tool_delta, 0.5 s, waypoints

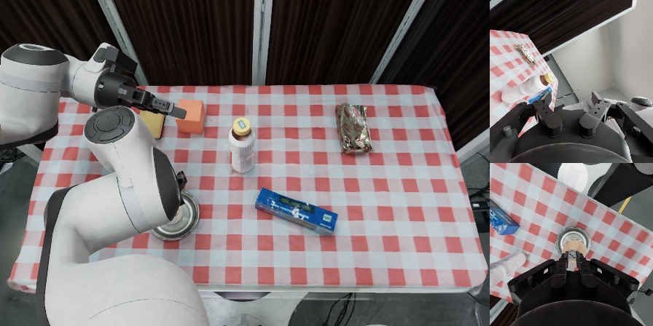R -182 712 236, 0 100 0, -91 0 -42, 16. L -140 569 379, 95 5 -31, -8 -91 -41, 85. Camera 858, 0 91 42, 100 0 0

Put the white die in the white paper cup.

R493506515500500500498 L500500500500500500501
